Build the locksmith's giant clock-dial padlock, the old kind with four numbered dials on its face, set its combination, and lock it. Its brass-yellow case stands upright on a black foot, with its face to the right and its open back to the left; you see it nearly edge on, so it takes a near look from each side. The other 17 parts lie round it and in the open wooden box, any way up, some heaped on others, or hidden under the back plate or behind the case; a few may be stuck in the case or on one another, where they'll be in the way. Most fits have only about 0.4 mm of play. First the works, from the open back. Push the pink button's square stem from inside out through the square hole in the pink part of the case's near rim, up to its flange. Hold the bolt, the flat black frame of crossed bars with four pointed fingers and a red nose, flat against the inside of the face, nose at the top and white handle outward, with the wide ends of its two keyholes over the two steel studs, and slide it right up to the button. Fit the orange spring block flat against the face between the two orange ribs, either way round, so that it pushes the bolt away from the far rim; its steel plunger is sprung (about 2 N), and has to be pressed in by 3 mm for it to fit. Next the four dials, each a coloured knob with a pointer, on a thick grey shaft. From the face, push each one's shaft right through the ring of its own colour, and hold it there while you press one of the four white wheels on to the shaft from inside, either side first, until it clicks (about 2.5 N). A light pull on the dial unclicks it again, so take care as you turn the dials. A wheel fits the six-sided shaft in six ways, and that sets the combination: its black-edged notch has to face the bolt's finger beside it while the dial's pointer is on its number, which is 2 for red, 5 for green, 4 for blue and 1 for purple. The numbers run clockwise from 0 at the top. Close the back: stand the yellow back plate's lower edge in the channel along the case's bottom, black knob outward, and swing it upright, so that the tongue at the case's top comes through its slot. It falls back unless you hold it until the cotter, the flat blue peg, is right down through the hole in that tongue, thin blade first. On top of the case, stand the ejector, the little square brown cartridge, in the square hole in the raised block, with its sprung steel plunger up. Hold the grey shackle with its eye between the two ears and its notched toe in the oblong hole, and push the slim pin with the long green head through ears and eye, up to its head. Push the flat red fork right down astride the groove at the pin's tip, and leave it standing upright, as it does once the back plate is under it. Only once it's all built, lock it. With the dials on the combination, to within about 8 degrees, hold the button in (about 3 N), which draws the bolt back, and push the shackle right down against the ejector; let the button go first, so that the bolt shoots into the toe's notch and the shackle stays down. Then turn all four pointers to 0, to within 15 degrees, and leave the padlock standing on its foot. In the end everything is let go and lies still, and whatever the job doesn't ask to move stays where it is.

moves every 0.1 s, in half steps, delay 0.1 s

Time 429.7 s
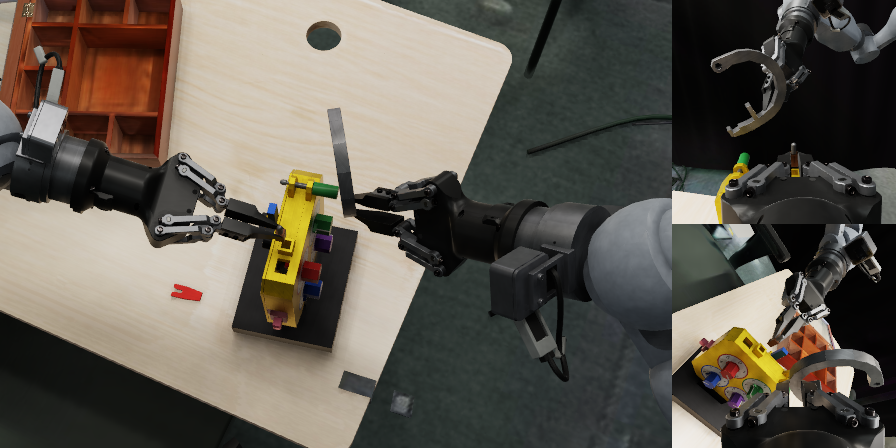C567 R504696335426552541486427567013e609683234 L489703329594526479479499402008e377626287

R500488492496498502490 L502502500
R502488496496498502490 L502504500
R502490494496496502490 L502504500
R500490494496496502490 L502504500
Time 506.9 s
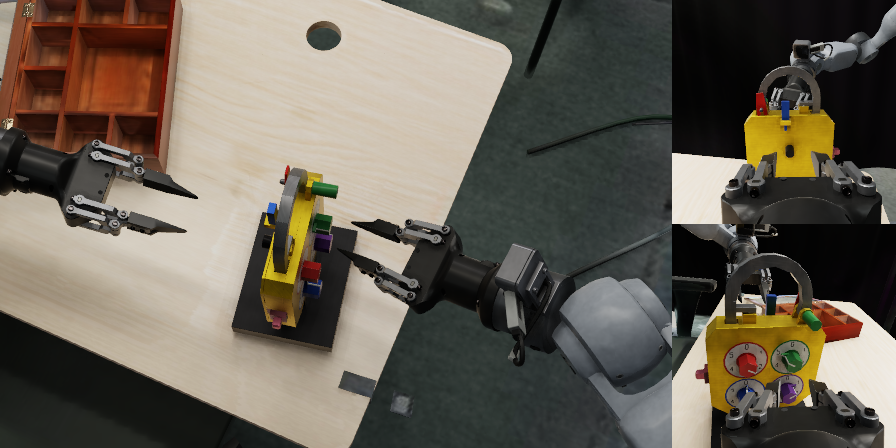C567 R504726340422539549548488587032e609689226 L464717340595520477477497403040e376656280

R492496502
R494498498
R496500498
R496500498
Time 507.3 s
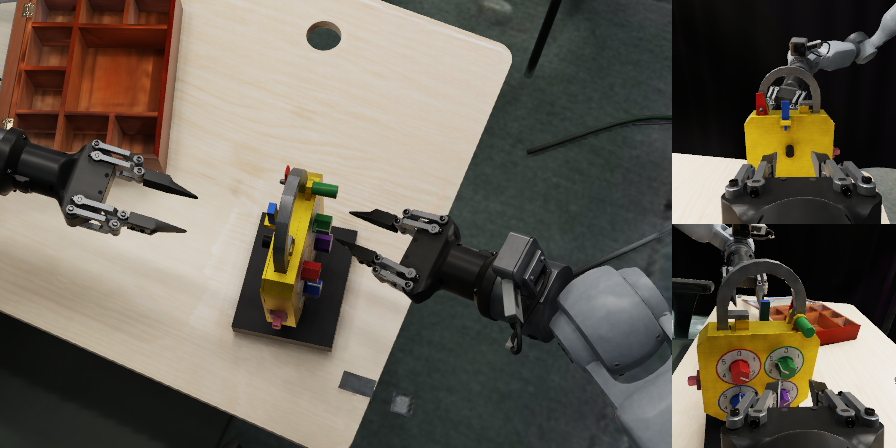C567 R504725341422539549548488587032e608689227 L464717340595520477477497403040e376656280

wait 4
R496500498
R496502498
R490502498
R486502501
R486500501
R488502501
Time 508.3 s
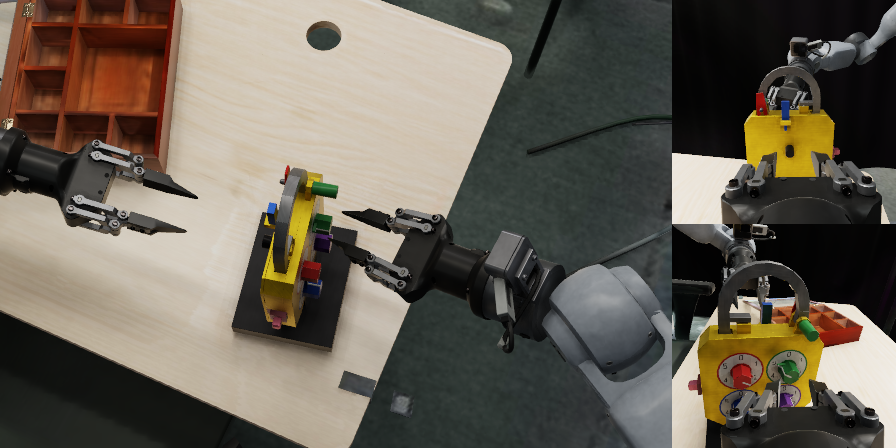C567 R501725341422539548548488587032e607689228 L464717340595520477477497403040e376656280

R488502503
R488502501
R490502502
R492502502
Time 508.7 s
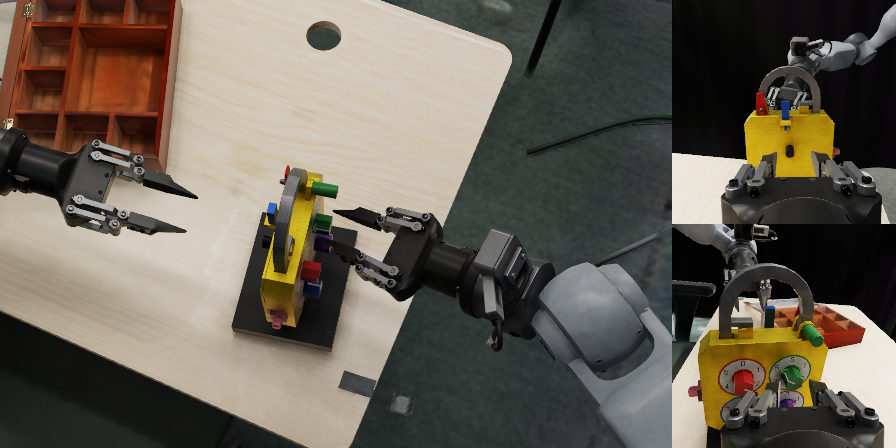C567 R499725341422539548548488587032e606690229 L464717340595520477477497403040e376656280

R492502500
R496502500
R498498502
R498494502
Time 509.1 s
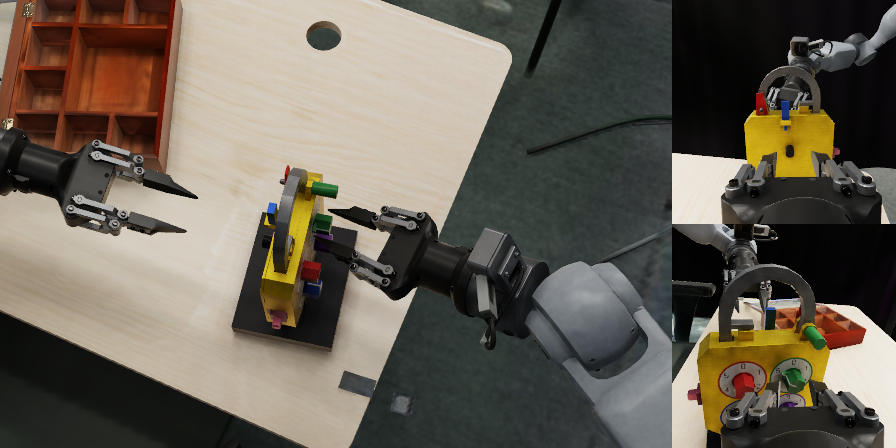C567 R498725341422539548548488587032e605690230 L464717340595520477477497403040e376656280

R500488502
R500484500
R500484504
R502486506
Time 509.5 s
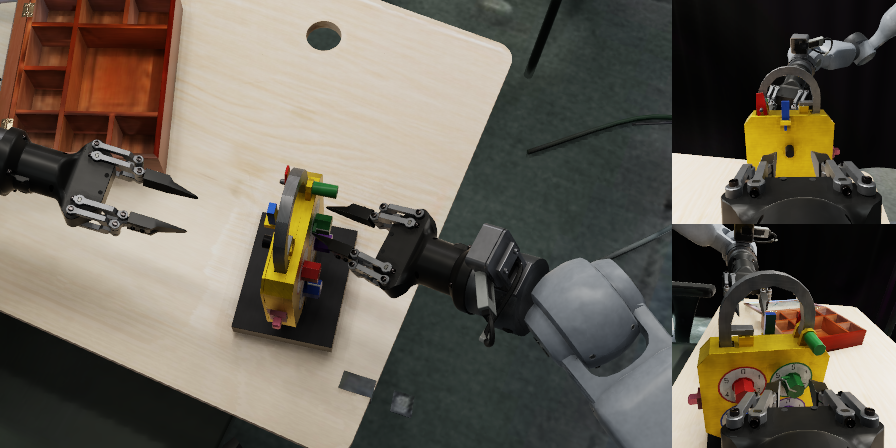C567 R498723342422540548548488587032e606689231 L464717340595520477477497403040e376656280

R502488506
R502488508
R502492508
R502494510
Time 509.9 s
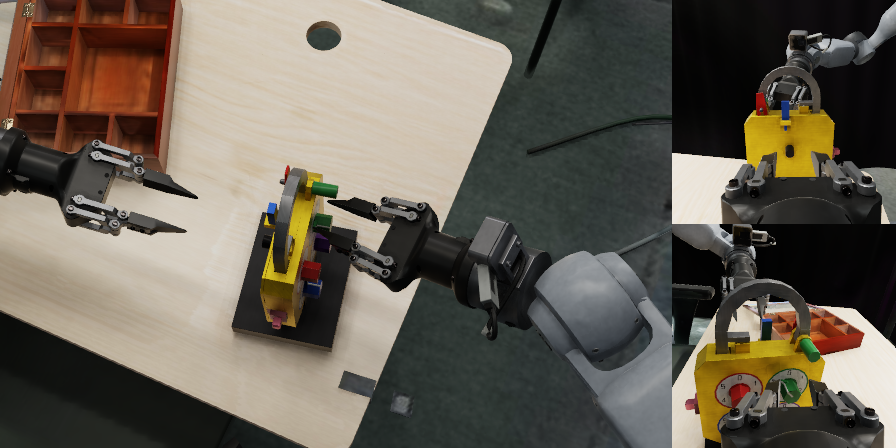C567 R498721343422540548548488587032e606689231 L464717340595520477477497403040e376656280

R502496510
R505496512
R504496510
R500500500500500500500
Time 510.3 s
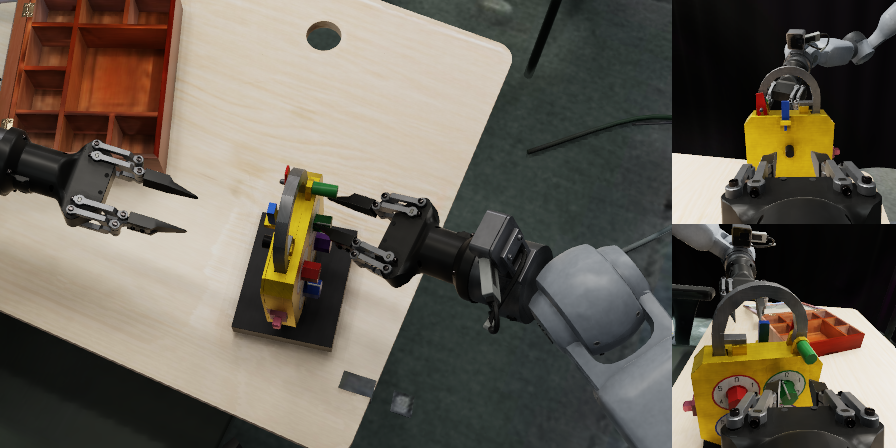C567 R498721343421540547547489587032e606689232 L464717340595520477477497403040e376656280

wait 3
R502500500502502500500
R504498498504504500500
R502498498
R502500498
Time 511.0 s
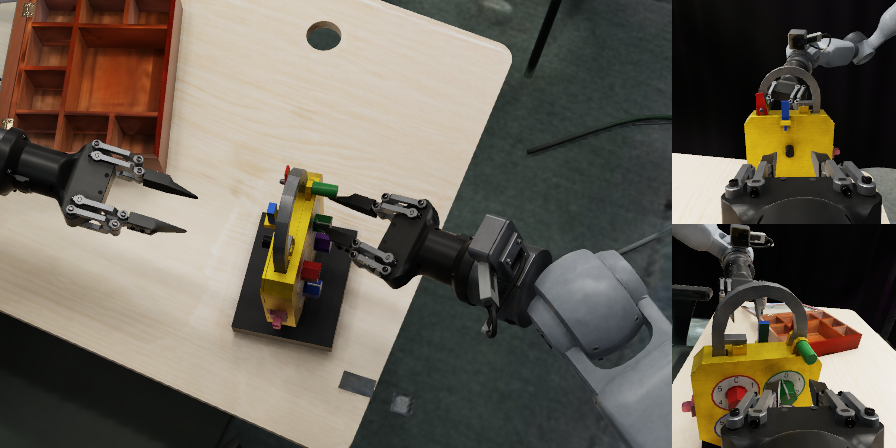C567 R498721343422539549548488587032e606689231 L464717340595520477477497403040e376656280

R504498504
R504498506
R504498508
R502498510
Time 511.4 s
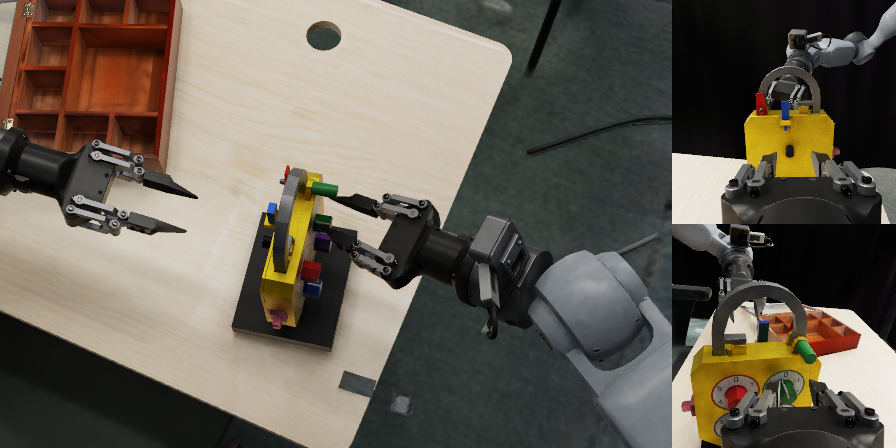C567 R498721343422539549549488587032e606689231 L464717340595520477477497403040e376656280

R502498508
R504498506
R504498504
R504498504
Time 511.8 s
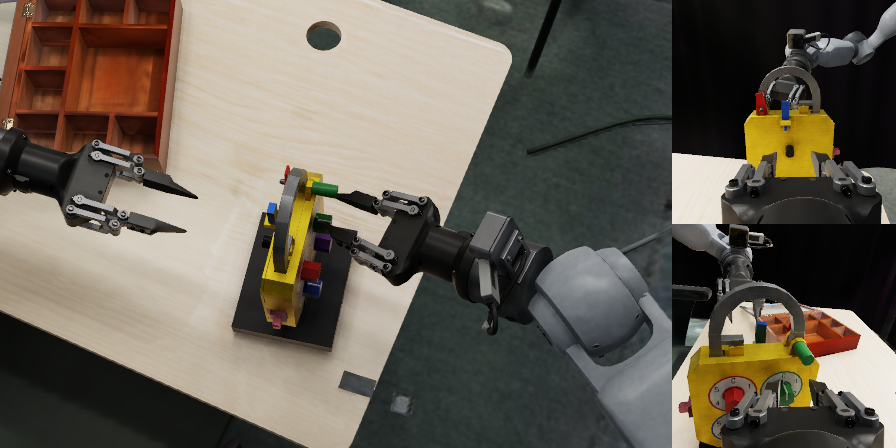C567 R498721344422539549548487587032e605689232 L464717340595520477477497403040e376656280

hold
hold
hold
hold
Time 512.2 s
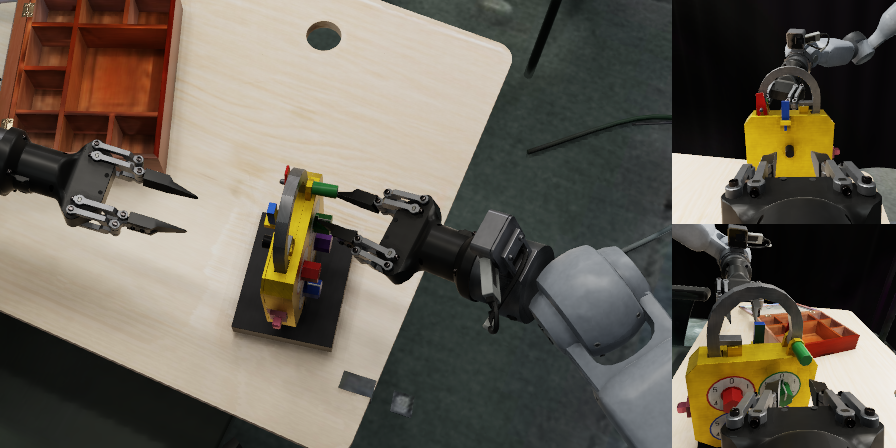C567 R499720344422539549549487586032e606689232 L464717340595520477477497403040e376656280

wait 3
R500500494
R500498490
R504498490
R506500494
R520502493
R532502491
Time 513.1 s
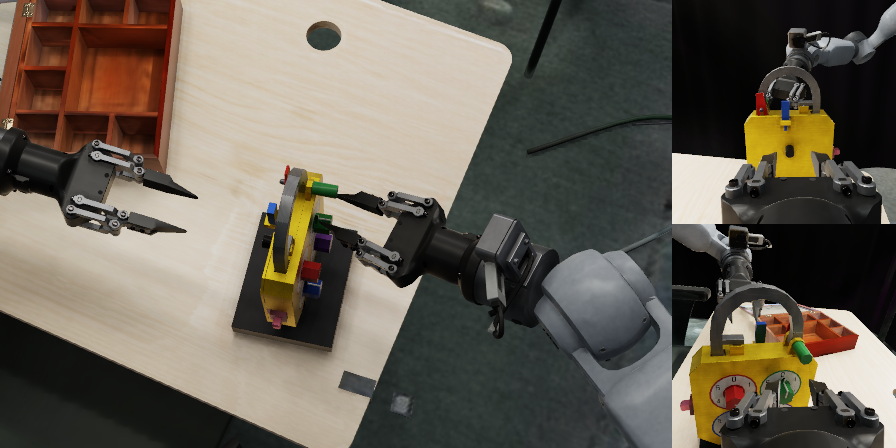C567 R500720343422539550549487586032e607688231 L464717340595520477477497403040e376656280

R530514491496494502500
R518524491494488502500
R510540496490478500500
R504548494486470503500
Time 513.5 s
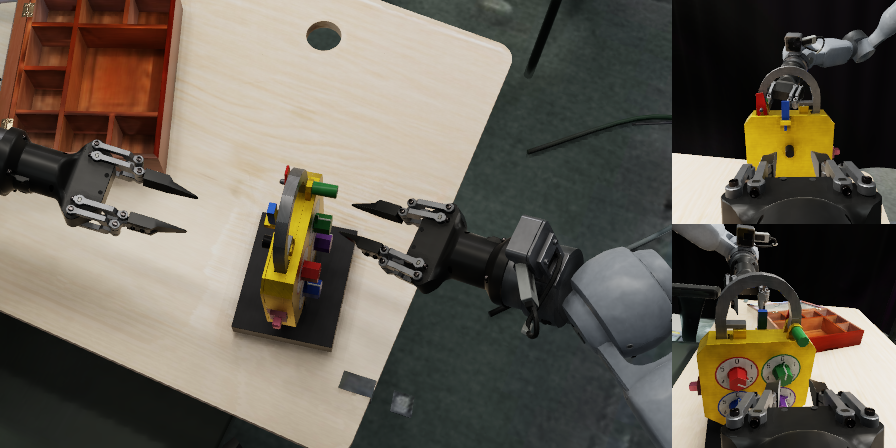C567 R504723341418539543542490590032e608687231 L464717340595520477477497403040e376656280

R504554500484470503500
R504554500486474501500
R502538502490482500500
R502530502492486500500
